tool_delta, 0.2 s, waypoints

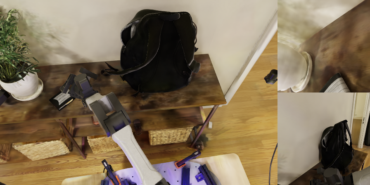R -360 936 615, -67 40 63, 61 78 15, 65. Camera 999, 1 84 54, 100 -1 0

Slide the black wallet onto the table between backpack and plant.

R493495502495505471502
